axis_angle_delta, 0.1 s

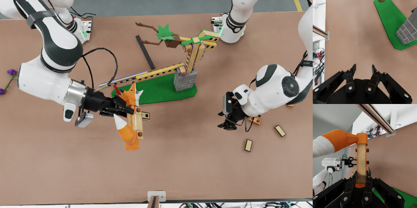R 655 -84 376, 16 78 -60, 12 -62 -78, 31. L 642 324 181, 5 -35 -93, -97 20 -13, 58. Camera 867 30 1046, -34 -1 -94, 2 100 -2

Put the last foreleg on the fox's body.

right position: 0.0 0.0 0.0; gripper: 0.0
left position: -0.2 3.6 -1.0; rotation: 0.90 -0.34 -0.28 3.7; gripper: 5.8
